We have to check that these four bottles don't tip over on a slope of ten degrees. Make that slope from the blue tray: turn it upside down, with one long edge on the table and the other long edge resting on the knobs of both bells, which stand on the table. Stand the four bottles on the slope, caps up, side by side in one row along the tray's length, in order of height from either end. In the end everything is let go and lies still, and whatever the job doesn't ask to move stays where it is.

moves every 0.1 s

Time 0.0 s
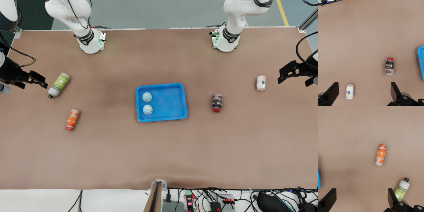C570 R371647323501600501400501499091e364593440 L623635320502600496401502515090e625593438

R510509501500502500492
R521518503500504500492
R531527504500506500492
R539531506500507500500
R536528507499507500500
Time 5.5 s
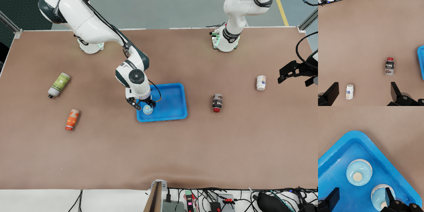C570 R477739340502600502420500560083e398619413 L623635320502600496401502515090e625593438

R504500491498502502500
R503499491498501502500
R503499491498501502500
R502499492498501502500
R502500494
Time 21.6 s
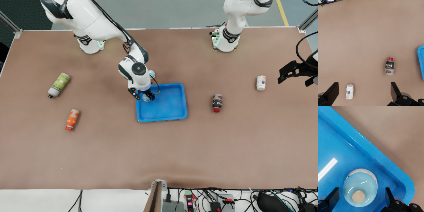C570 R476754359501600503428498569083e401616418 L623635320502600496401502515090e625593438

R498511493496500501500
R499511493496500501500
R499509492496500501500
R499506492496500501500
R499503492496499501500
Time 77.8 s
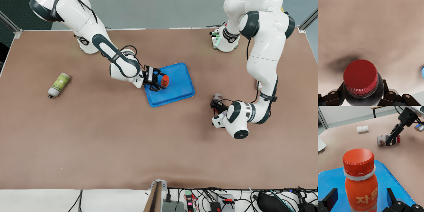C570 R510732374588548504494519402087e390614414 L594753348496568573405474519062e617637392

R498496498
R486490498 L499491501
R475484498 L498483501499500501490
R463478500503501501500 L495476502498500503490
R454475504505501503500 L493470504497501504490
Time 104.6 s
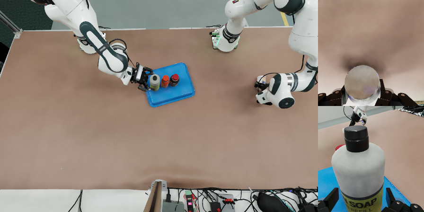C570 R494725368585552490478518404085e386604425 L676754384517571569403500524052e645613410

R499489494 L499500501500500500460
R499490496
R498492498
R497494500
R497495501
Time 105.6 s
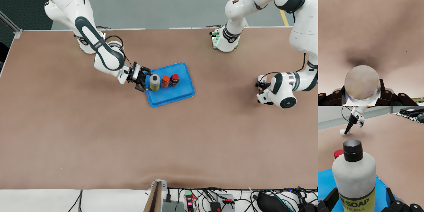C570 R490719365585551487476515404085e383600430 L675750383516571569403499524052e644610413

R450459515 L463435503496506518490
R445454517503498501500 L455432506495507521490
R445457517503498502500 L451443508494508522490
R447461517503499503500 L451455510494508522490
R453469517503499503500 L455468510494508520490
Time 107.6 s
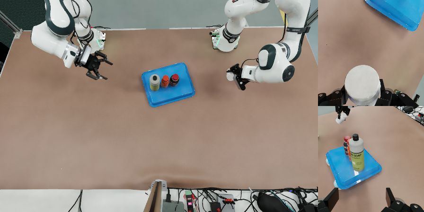C570 R432689367574566488473513404085e369590480 L608723383468582547447443563052e626591444

R495503509503498502500 L453492500487508516490
R495503508504498502500 L452492499486508516490
R495503508503498502500 L454492499486508515490
R496501506503499502500 L453492499485508515490
R497500503 L452492499485508515490
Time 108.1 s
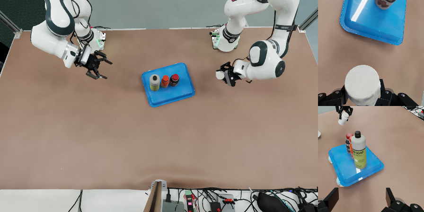C570 R431690369573567491474515404085e369590480 L590722383456580540464443574052e623590448

R499499502 L454492499485508515490
L454492499485507514490
L454492498484507515490
L455492498484507514490
L455492499484507514490
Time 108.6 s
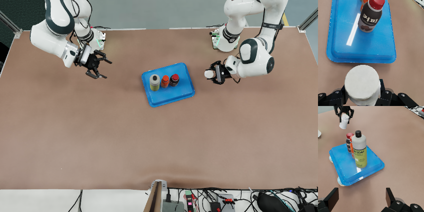C570 R431690369573568491474515405085e369590481 L572721382445576533481450584052e621589450

L454492499484507514490
L456492498484506513490
L455496499484506513490
L455501499483506512490
L458504500484505511490
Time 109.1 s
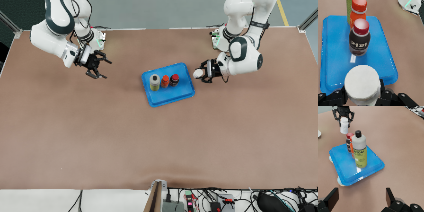C570 R431690369573568491474515405085e369590481 L555720383435571526495462593052e619589450

L461509500486504510490
L465512499488504510490
L469514498490504509490
L475514496492503507490
L480515495493502506490
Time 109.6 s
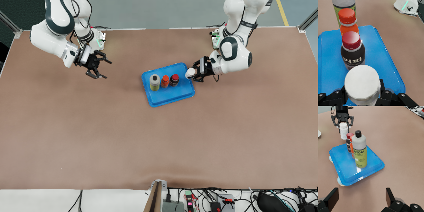C570 R431690369573568491474515405085e369590481 L544723385429568521502473596052e617590448

L482513494494501505490
L483512494494501505490
L484510494495501504490
L485509493495501504490
L485508493496501504490
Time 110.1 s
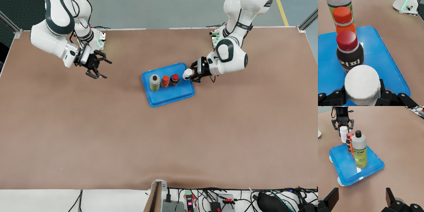C570 R431690369573568491474515405085e369590481 L540726386427566519505477597052e616591444

L485508492496500504490
L486508492496500503490
L488506492496500503490
L490504492497500502490
L491502491497500502490
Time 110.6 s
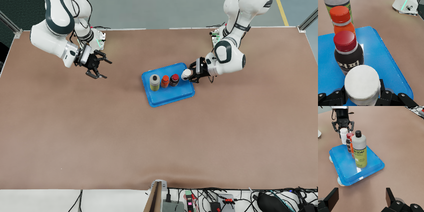C570 R431690369573568491474515405085e369590481 L539728386427565519506478597052e616592442

L492502491497500502490
L492502491497500502490
L493502493
L496502495
L498501497
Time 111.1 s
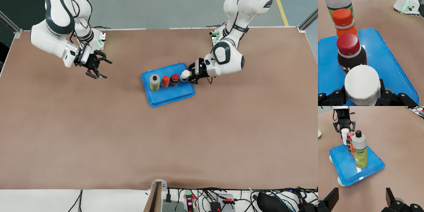C570 R431690369573568491475515404085e369590481 L536729384426565517506481598052e615593440

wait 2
L502499500
L502499501
L502499501
L502499501
L502499501
L502499501
L501499501
L501499502
L501499502
L501504503
L501508503
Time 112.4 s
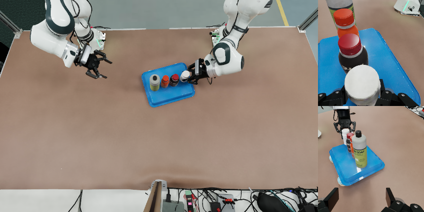C570 R431690369573568491474515404085e369590481 L536729384425564517506481598052e615593439

L501508503
L500510503
L499512502
L499514502
L498514501
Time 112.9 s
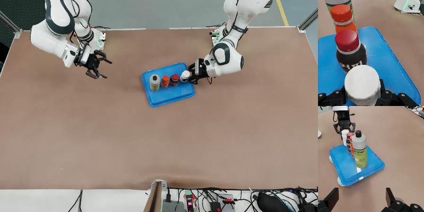C570 R431690369573568491474515405085e369590481 L537731385425565517506482598052e615593438

L498515501
L498515501
L497512500
L497509499
L496506499
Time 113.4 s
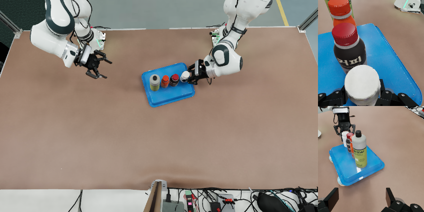C570 R431690369573568491474515405085e369590481 L537734386425564517506481598052e615594436

L497506499
L497506499
L497506499
L497506499
L497506499
L498506500
L499505501
L500505502
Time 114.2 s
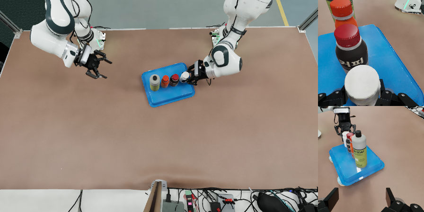C570 R431690369573568491474515405085e369590481 L536734385425564517506481598052e615595435

L500505502
L500505503
L500505503
L500505503
L500505503
L500505503
L500505503500500499533
L500505503500500499533
L501505503500500499533
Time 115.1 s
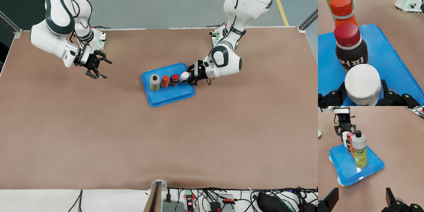C570 R431690369573568491474515404085e369590481 L536735385425564516506481598067e615595434

L500503503501501499524
L500499500500500500512
L500495497
L501494497
L501495498
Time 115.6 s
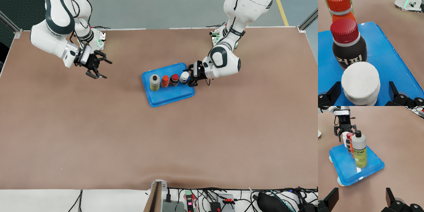C570 R431690369573568491474515405085e369590480 L536736385425564517506481598084e615595433

L502496499
L502496500
L502496500
L502496500
L512487498
L522478496
L533466495
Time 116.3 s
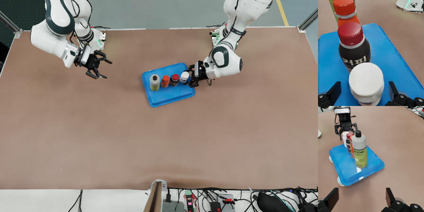C570 R431690369573568491474515405085e369590480 L538733383425564515505483598084e615594436

L541456498
L546445500
L547437502503500498500
L541436505503500498500
L534437507503500498500
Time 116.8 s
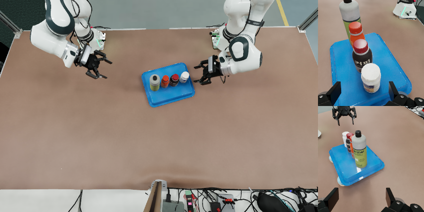C570 R431690369573568491474515405085e369590480 L551713378424563515506484598084e619589453

L525445510503500497500
L519452510503500497500
L514471510503500497500
L511486510503500497500
L509498509504500497500
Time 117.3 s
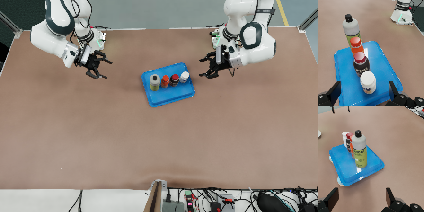C570 R431690369573568491474515405085e369590480 L555698378424564514506485599084e619588468

L509503509504500498500
L508504508504500498500
L508503507504500498500
L507501505504500498500
L505500503
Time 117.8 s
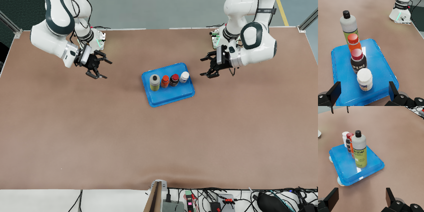C570 R431690369573568491474515405085e369590480 L557699380425564517506481598084e619588468

L502499501
hold
L499498499
L499498499
L499498499
hold
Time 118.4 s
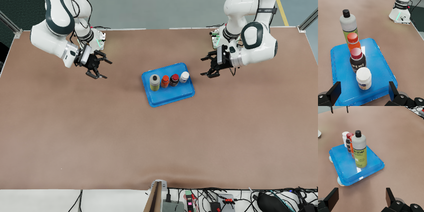C570 R431690369573568491474515405085e369590480 L557699381426565517506481598084e619588468

hold
hold
hold
hold
hold
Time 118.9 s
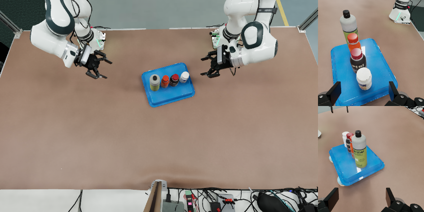C570 R431690369573568491474515405085e369590480 L557698381426565517506481598084e619588469

hold
hold
hold
hold
hold
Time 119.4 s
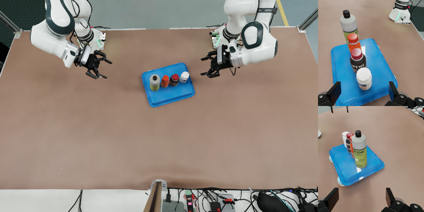C570 R431690369573568491474515405085e369590480 L557698381426565517506481598084e619588469

hold
hold
hold
hold
hold
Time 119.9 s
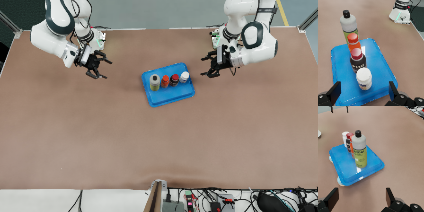C570 R431690369573568491474515405085e369590480 L557698381426565517506481598084e619588469

done
